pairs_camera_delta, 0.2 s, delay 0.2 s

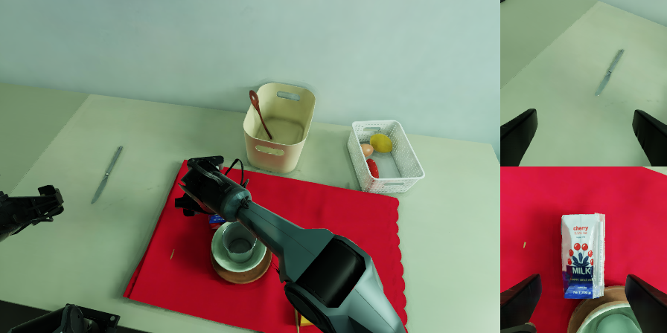R -81 98 690, 1 34 94, 100 -8 2, 85. L -428 72 540, -29 -15 95, 92 -32 23, 99. Camera 694, 0 -60 -80

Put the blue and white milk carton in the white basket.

R: position x=-2 y=-1 z=+2 rotation rx=+0.5 ry=-0.1 rz=+0.0 grip=+1 | L: position x=+0 y=+0 z=+0 grip=+1
